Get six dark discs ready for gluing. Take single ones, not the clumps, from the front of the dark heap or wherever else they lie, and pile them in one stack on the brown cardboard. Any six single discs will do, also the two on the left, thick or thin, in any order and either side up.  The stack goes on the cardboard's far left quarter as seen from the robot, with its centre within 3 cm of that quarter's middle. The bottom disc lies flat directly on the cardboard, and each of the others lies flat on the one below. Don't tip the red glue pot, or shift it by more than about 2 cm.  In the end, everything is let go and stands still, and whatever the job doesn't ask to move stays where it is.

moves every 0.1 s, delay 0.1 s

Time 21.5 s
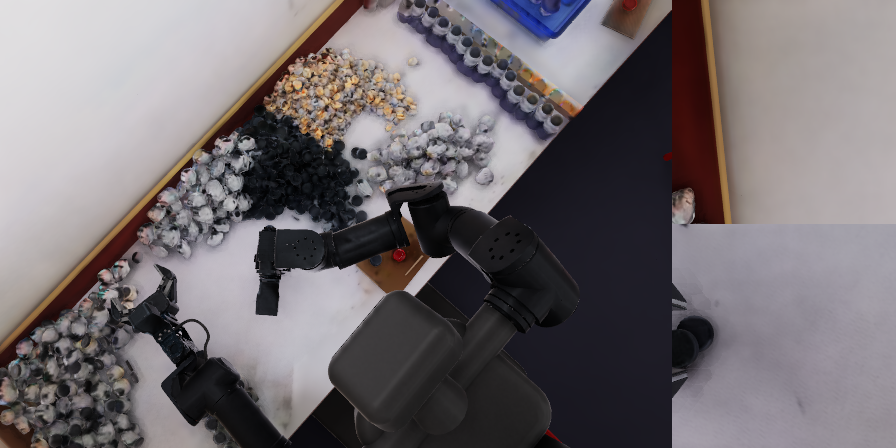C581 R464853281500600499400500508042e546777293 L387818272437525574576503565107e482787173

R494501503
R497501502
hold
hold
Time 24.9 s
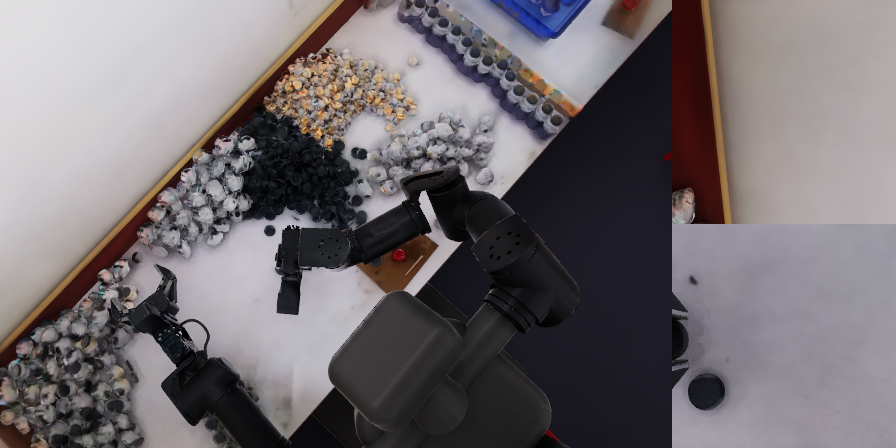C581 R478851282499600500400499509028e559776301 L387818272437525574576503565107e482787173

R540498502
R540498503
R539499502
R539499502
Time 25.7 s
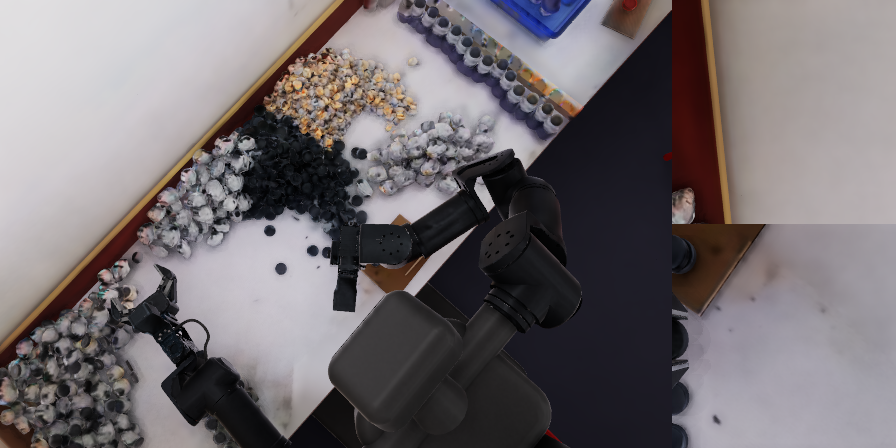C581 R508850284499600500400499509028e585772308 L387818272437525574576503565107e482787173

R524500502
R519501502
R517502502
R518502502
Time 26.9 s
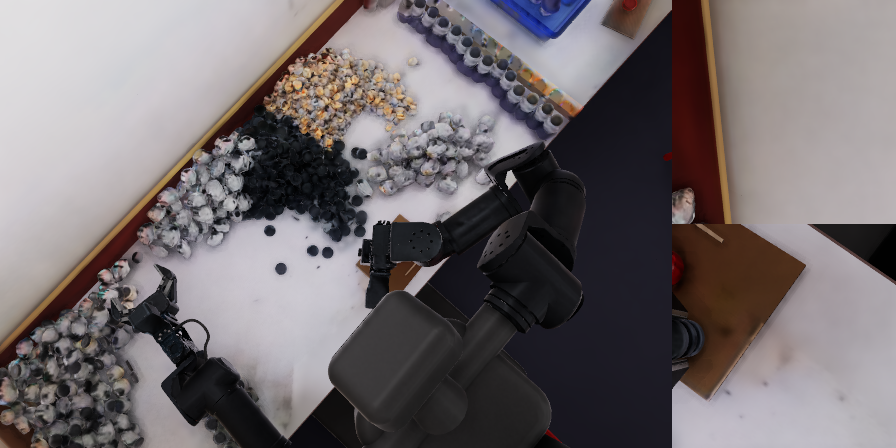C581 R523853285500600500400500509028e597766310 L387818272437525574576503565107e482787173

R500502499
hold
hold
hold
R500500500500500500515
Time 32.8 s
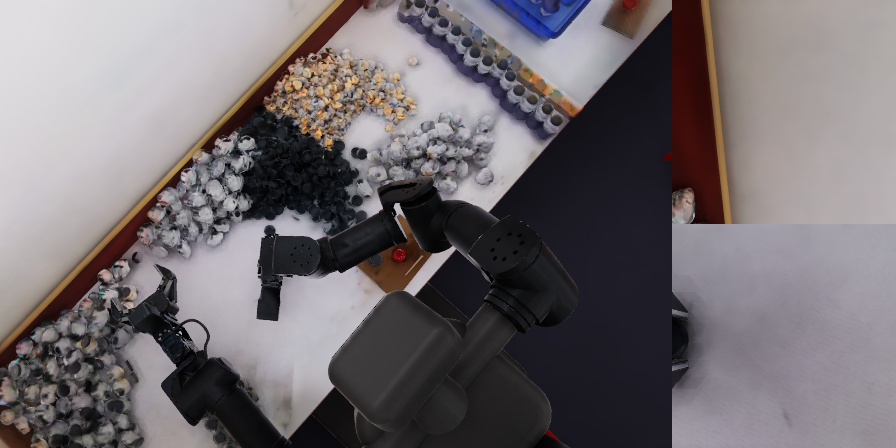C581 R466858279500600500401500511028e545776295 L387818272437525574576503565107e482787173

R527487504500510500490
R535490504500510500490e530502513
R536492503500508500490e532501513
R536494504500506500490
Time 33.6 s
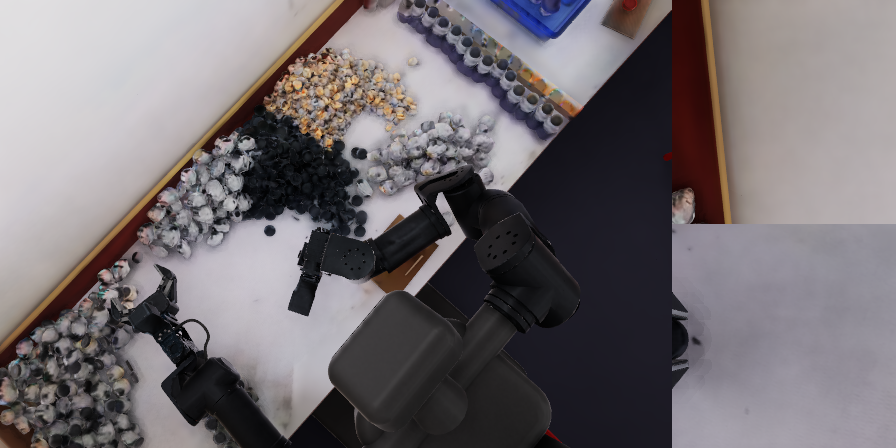C581 R491851282500600500406500533028e567777302 L387818272437525574576503565107e482787173

R537495504500507500490
R537496504500507500490
R536496504500507500490
R536497505500508500490
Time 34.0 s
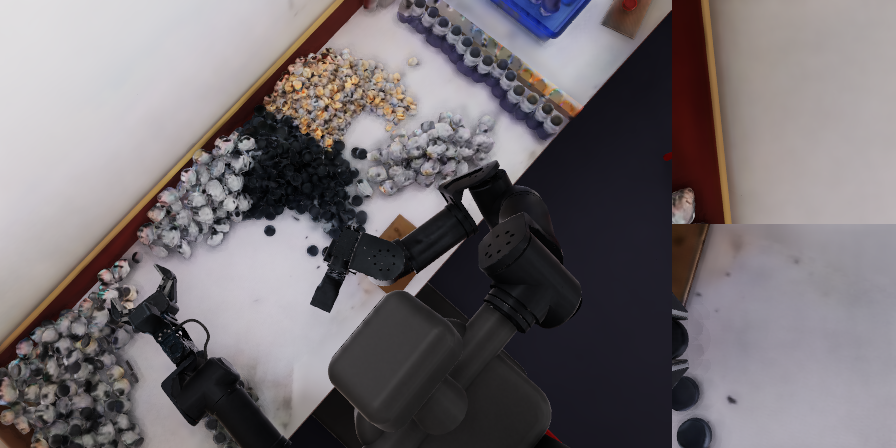C581 R505849283500600500409500542028e580776303 L387818272437525574576503565107e482787173

R533497505500507500490
R522498503500504500490
R517499503500504500490
R516500504501505500490
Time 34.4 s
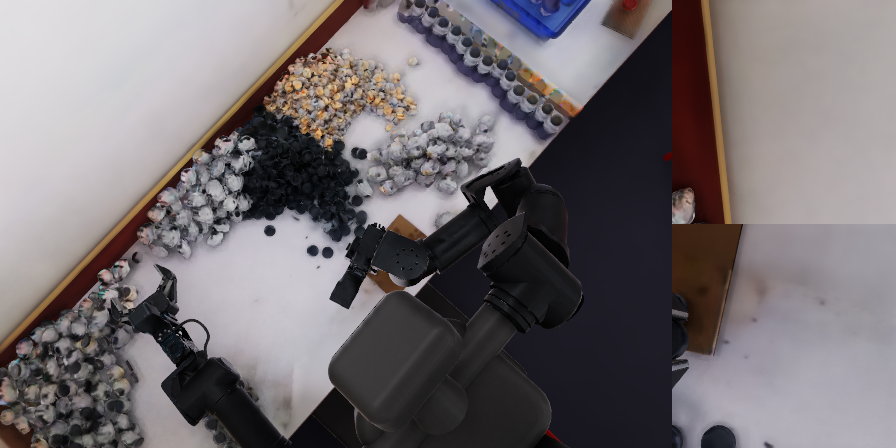C581 R516849284500600499413501549028e589774304 L387818272437525574576503565107e482787173

R516501503501505500490
R512500503500504501490
R510500503500504500490
R508499503500503500490
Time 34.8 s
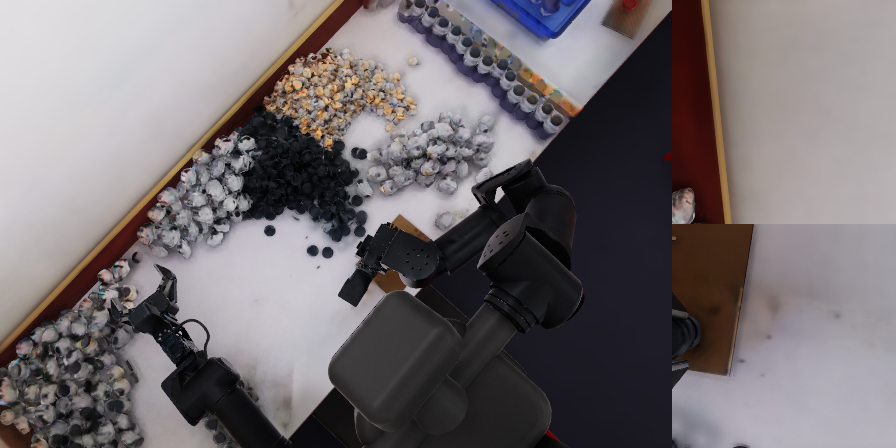C581 R522849284500600500416500554028e594773303 L387818272437525574576503565107e482787173

R503502502
R500505503
R499507503
R499506501
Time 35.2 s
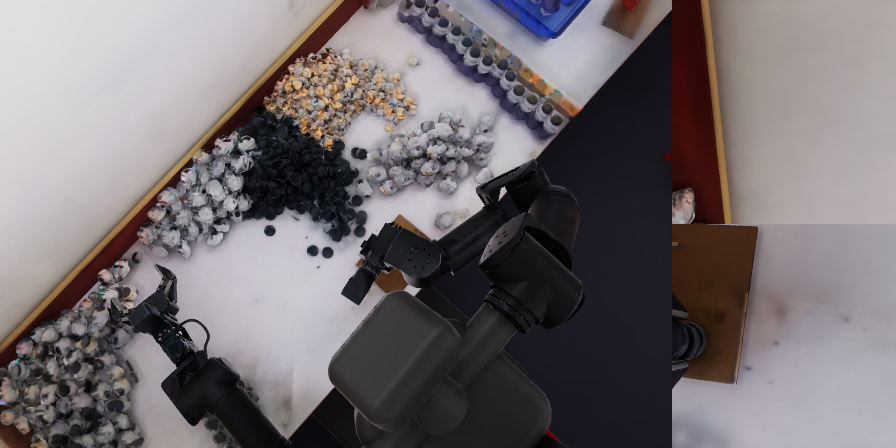C581 R524851285500600499417501555028e596772303 L387818272437525574576503565107e482787173

R499503501
R498501501
R498500502
R498499501
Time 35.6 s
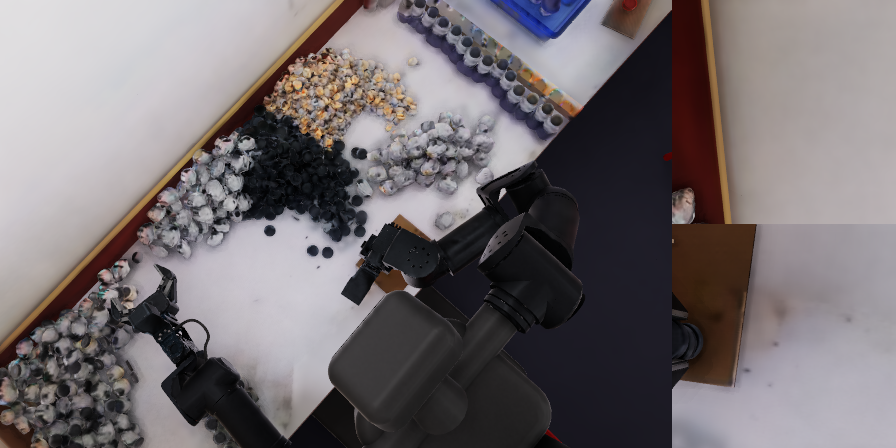C581 R524852285501600499417501555028e596773302 L387818272437525574576503565107e482787173

R498499501
R498499502
R498499502
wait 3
R499499500501500500515
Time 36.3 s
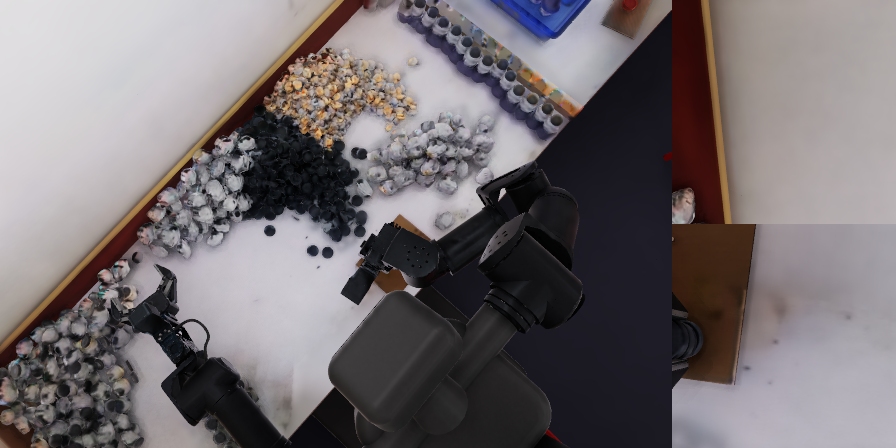C581 R524852285500600499417501556028e595773302 L387818272437525574576503565107e482787173

R499499500501500500515
R499495499500503500512
R498490500500506500500
R483488502500511500500
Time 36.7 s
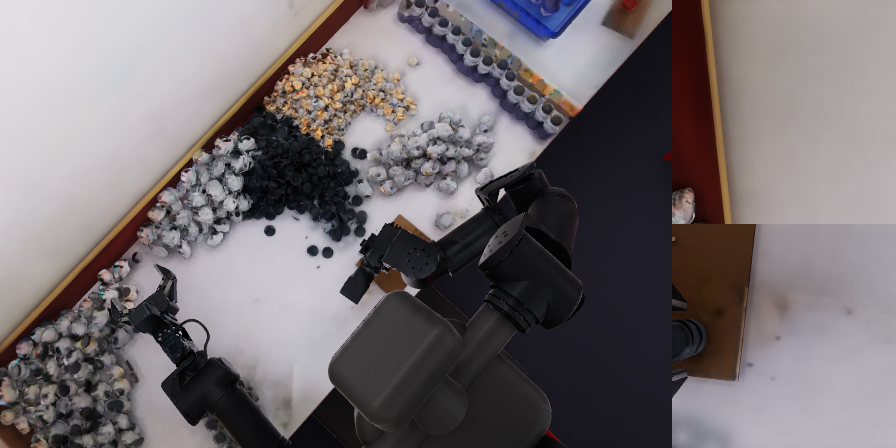C581 R524851285500600500419500558041e594774302 L387818272437525574576503565107e482787173

R471490504500514500500
R462494506500513501500
R461498507500512501500
R462499507501511501500e468513484
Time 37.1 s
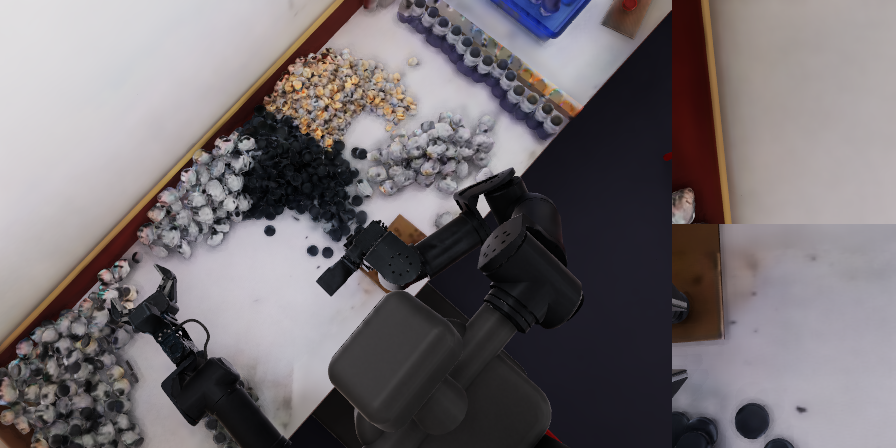C581 R513848287501600499431501572041e584778299 L387818272437525574576503565107e482787173

R466503506501509501500e472513481
R472508503500508501500
R478507503500507500500
R481505503500506500500
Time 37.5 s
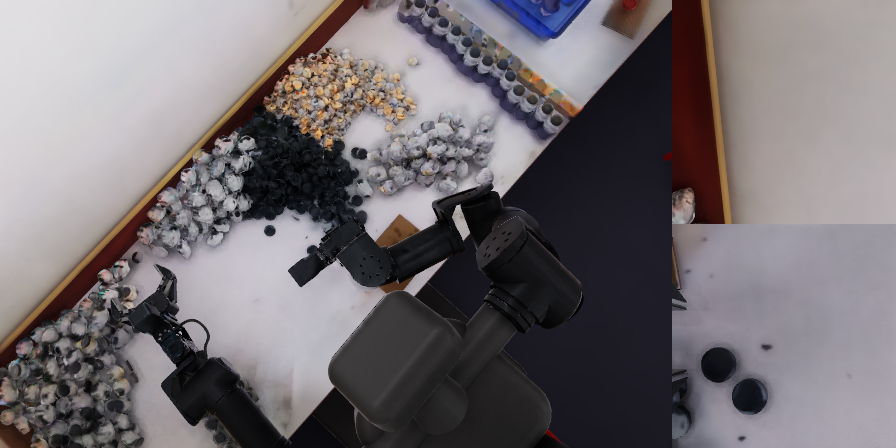C581 R501850289500600500440500580041e573782293 L387818272437525574576503565107e482787173

R485504503500505500500
R490502502500504500500e493505488
R494504502500504501500e497505485
R499508498500505500500
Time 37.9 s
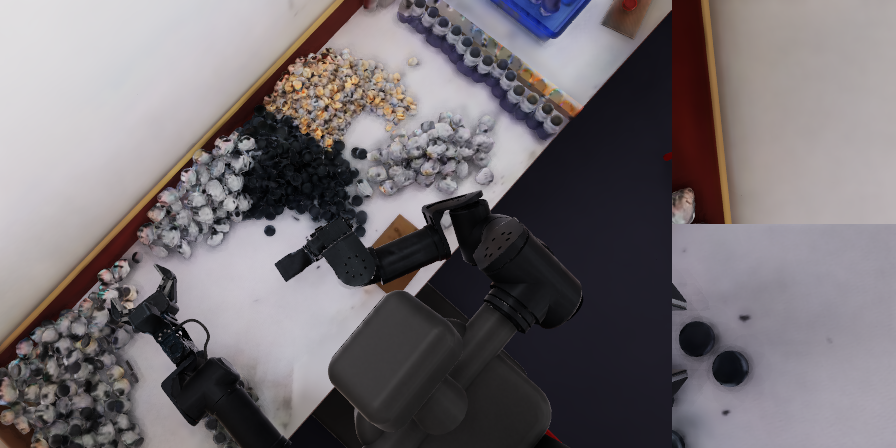C581 R495851290500600500445500584041e568783290 L387818272437525574576503565107e482787173

R501509498500505499500
R498507499500505500500
R498507500500505500500
R499508499500505500500
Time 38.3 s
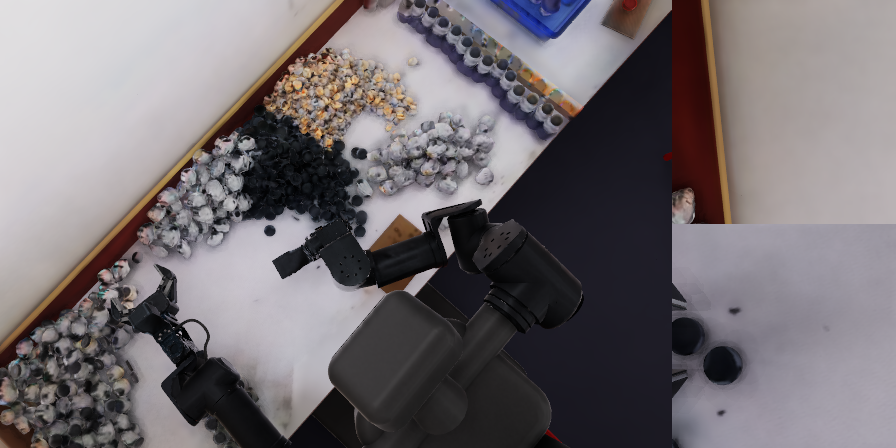C581 R494854290500600500451500587041e567785286 L387818272437525574576503565107e482787173

R500505499e499503489
R501502499e500502492
R502501498
R502500499
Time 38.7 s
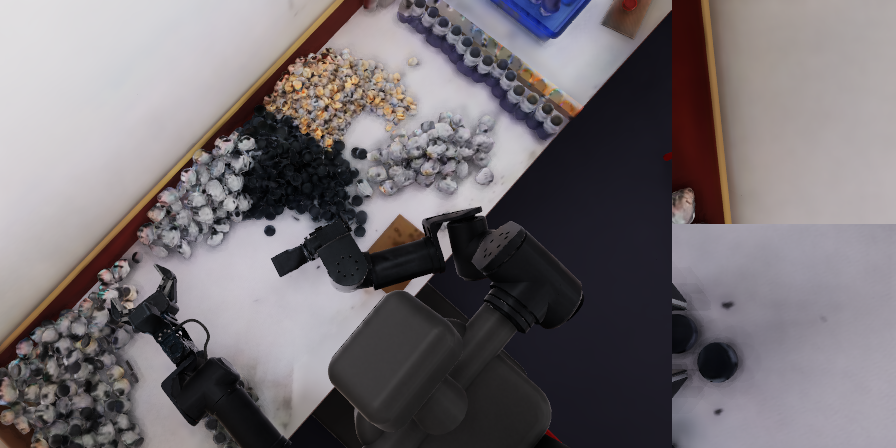C581 R494856290499600500454500589041e566785283 L387818272437525574576503565107e482787173

R501500499
hold
hold
R501503498
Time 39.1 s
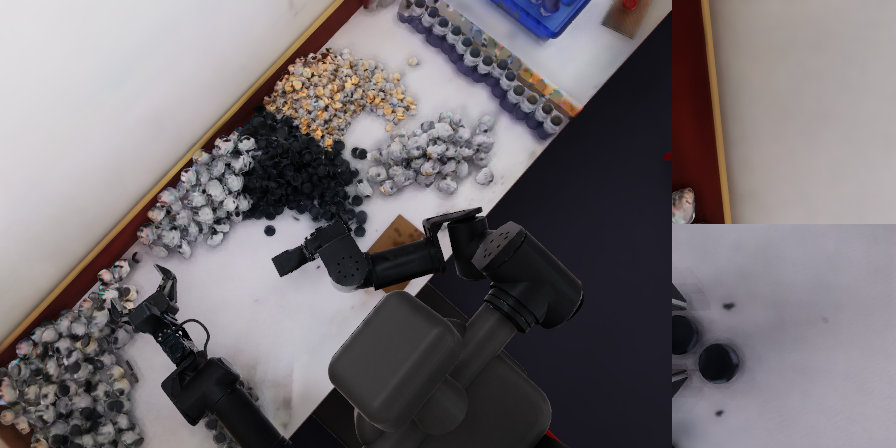C581 R494856290500600500454500589041e566786282 L387818272437525574576503565107e482787173

R501506498
R502508498
R502508499
R501505499
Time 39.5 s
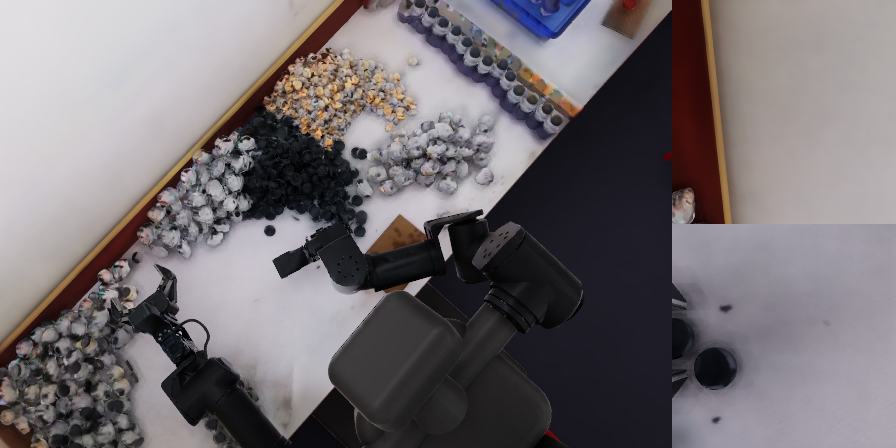C581 R495858290499600500454499589041e567786281 L387818272437525574576503565107e482787173

hold
hold
hold
hold
R500500500500500500471
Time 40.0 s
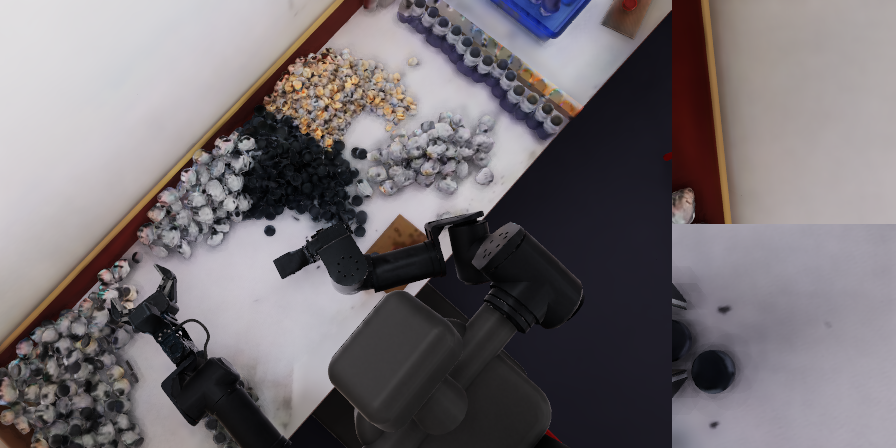C581 R495859289500600500454500589041e567786281 L387818272437525574576503565107e482787173

R500500500500500500471
R500500500500500500480
R501500500500499499486
R501495500500496499486
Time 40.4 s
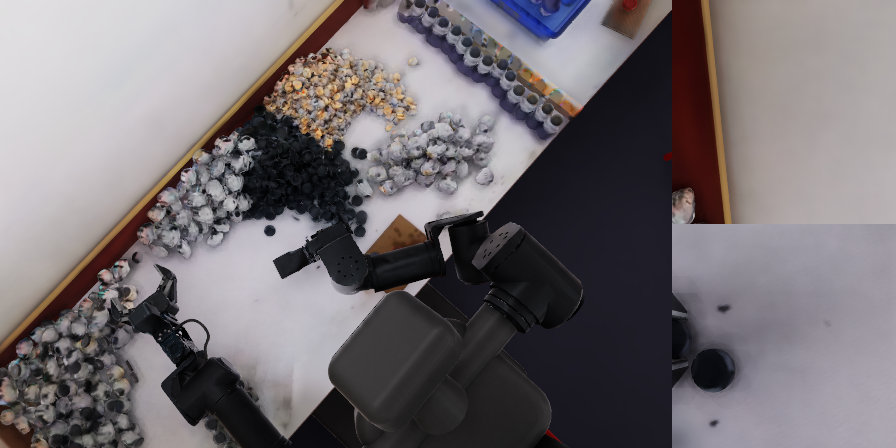C581 R495859290500600500454500589027e567786281 L387818272437525574576503565107e482787173

R501490500500494500487
R506481502501489501490
R512474501501486500490
R523478500501486500490
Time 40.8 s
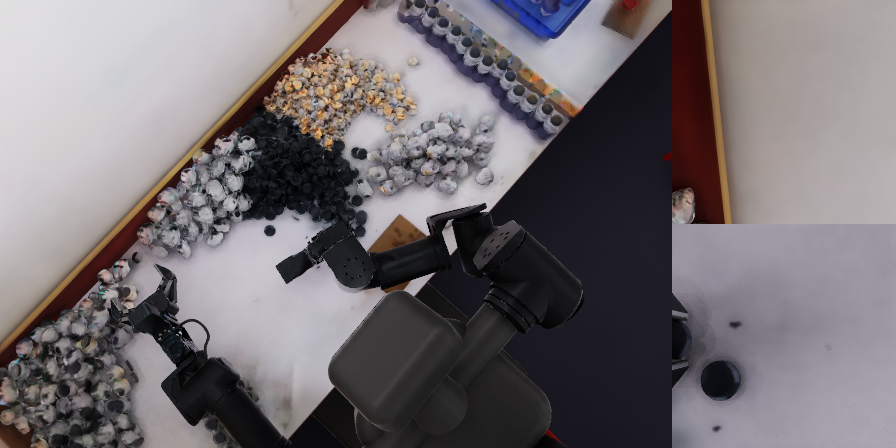C581 R497854288500600499444501583027e570785285 L387818272437525574576503565107e482787173

R529483499501487501490
R531489497500490500490
R533493495500490499490
R534495495500489499490
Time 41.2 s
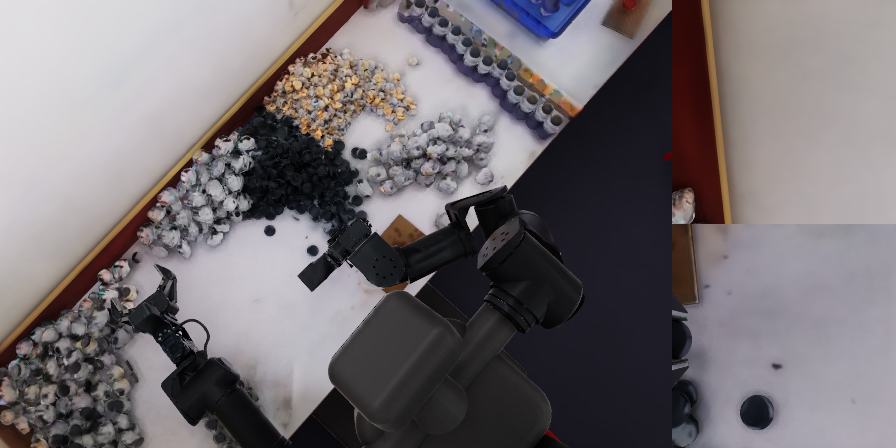C581 R507847288500600500431500573027e582781293 L387818272437525574576503565107e482787173

R533497496500490500490
R522498497500494500490
R518501498500495499490
R515502499500493500490
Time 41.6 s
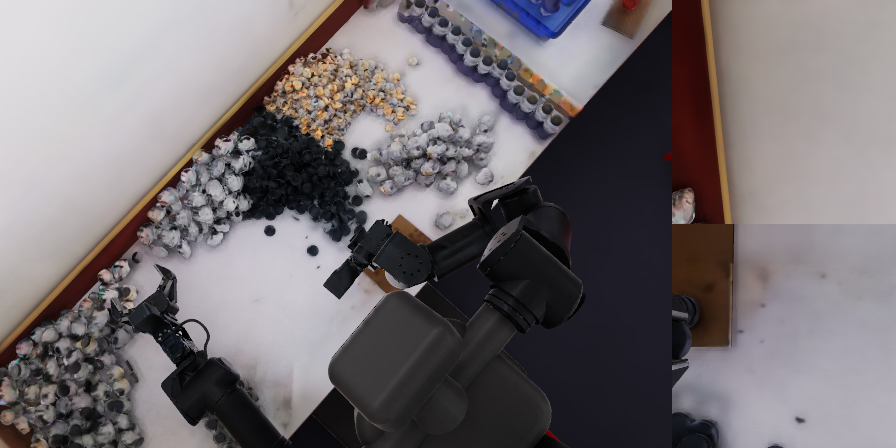C581 R517846286500600500423500564027e593777296 L387818272437525574576503565107e482787173

R516503499500493500490
R513502499501495500490
R511501499501496499490
R507500499500497499490
